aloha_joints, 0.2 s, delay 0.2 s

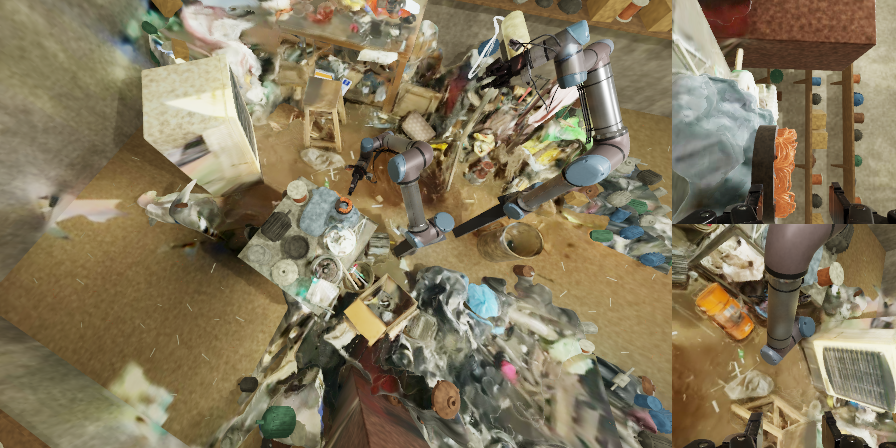R joints 107 -87 58 -93 -62 53, 470 111 636, 30 58 -75, 35 67 66, 46. L joints 101 -43 84 -34 -39 -95, 361 722 127, -75 65 6, 4 -5 100, 52. Camera -179 987 1449, 27 -9 -96, -30 -95 0
[1.758, -0.757, 1.459, -0.597, -0.678, -1.655, 0.59, 1.869, -1.517, 1.019, -1.616, -1.075, 0.931, 0.52]

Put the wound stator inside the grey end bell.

[1.761, -0.686, 1.445, -0.555, -0.664, -1.728, 0.59, 1.869, -1.517, 1.019, -1.616, -1.075, 0.931, 0.52]
